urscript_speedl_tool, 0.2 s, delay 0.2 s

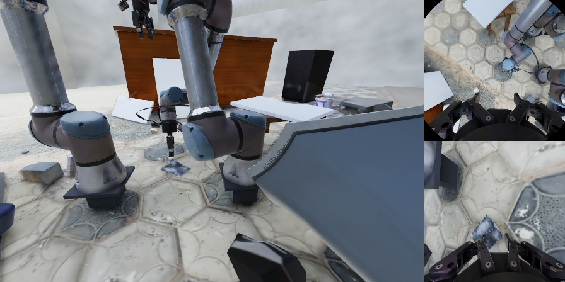R -204 420 783, 8 91 -41, -17 42 89, 48. L -326 -116 1000, 3 100 3, -18 4 -98, 87. Camera 479, 0 40 92, 100 0 0

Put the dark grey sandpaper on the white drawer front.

speedl(in_tool([0.000, 0.008, 0.017, 0.00, 0.00, 0.00]), a=5) # right
rq_move(114) # right
speedl(in_tool([0.000, 0.000, 0.000, 0.00, 0.00, 0.00]), a=5) # left
rq_move(0) # left
